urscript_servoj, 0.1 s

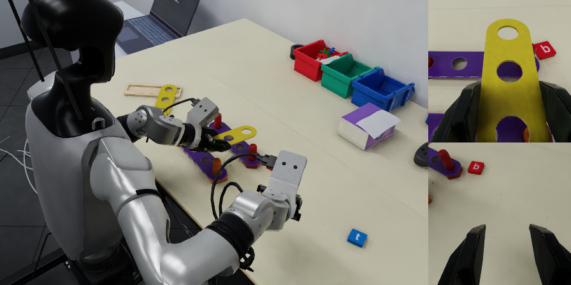R joints 21 -77 -26 -24 72 36 18, 273 -237 116, 71 41 -58, 47 -88 -5, 40. L joints -34 9 -35 -26 -69 49 81, 316 6 81, 85 -10 -52, -10 -99 2, 51. Camera -188 -595 708, 49 61 -63, 78 -63 0
servoj([0.3609, -1.3493, -0.4518, -0.4122, 1.2630, 0.6315, 0.3192]) # right
rq_move(134) # right
servoj([-0.5923, 0.1613, -0.6146, -0.4490, -1.2034, 0.8566, 1.4133]) # left
rq_move(100) # left

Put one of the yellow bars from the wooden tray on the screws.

rq_move(137) # right
servoj([-0.6110, 0.1074, -0.6527, -0.4147, -1.1562, 0.8675, 1.4151]) # left
rq_move(224) # left
